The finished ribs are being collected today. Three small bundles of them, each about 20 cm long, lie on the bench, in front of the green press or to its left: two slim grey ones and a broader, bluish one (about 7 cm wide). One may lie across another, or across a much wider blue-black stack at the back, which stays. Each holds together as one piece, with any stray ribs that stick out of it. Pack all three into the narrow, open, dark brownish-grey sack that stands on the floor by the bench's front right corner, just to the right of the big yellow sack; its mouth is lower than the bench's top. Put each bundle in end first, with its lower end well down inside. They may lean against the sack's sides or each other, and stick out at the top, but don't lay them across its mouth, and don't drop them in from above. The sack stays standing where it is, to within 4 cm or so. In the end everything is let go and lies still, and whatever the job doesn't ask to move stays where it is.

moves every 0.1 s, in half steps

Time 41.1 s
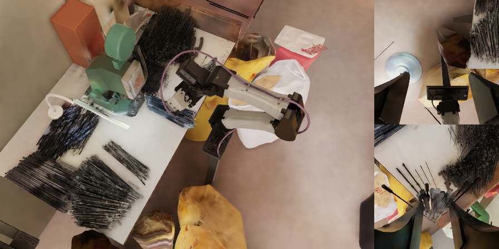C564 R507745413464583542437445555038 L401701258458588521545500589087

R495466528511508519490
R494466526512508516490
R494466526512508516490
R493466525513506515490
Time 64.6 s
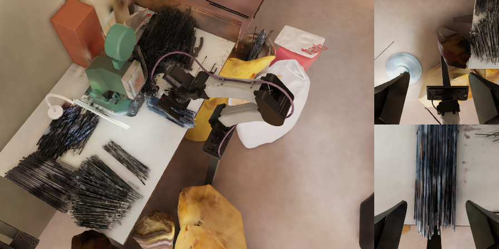C564 R490767400452585522541500591087 L401701258458588521545500589087

R500508503
hold
hold
hold
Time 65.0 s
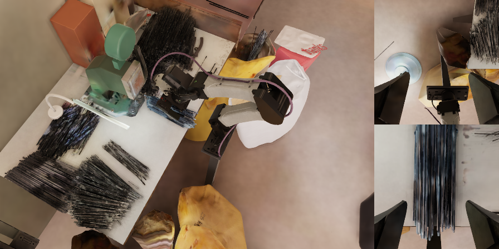C564 R490767400453585522542499591087 L401701258458588521545500589087

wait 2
R502508499497502500500
R502512499497506500500
R499516498497504500500
R497516500
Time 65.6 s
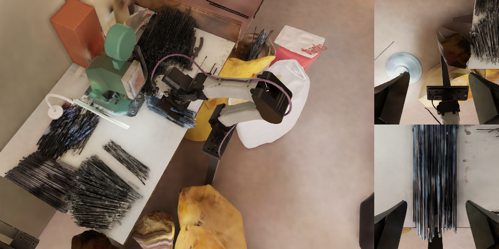C564 R491770400454586522544500590087 L401701258458588521545500589087

R496514501
R494514502
R494514502
R494514502
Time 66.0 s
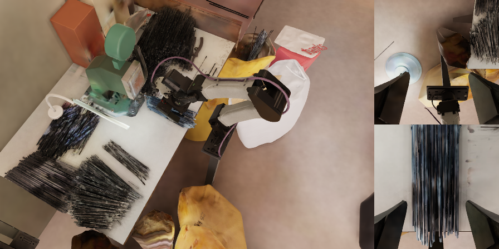C564 R491773399454586522544500590087 L401701258458588521545500589087

R495510503
R495510503
R495512503
R497512502
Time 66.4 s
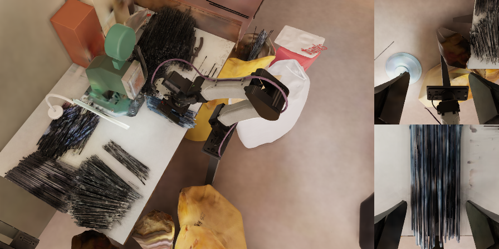C564 R491775399454586522544500590087 L401701258458588521545500589087

R497512502
R497512502
R497510502
R497512502
